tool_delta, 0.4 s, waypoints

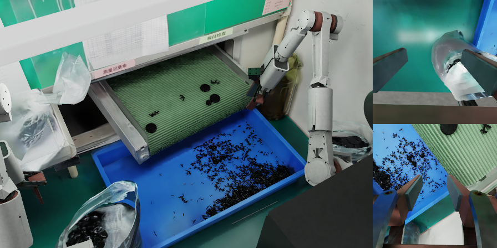R 191 804 809, -27 95 14, 10 -12 99, 41. L -347 721 398, 1 100 1, 86 -2 51, 78. Camera 1014, 0 75 66, 100 0 0

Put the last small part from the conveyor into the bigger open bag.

R588503529504529461502 L500500500500500500500
